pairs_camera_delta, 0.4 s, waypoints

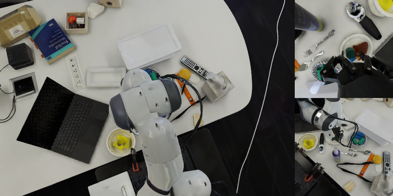R -81 31 1441, 1 29 96, -97 22 -5, 64. Camera 1443, -1 -27 -96

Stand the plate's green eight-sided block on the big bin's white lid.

position x=-3 y=-3 z=+17 rotation rx=+0.9 ry=-0.1 rz=+1.4 grip=-1
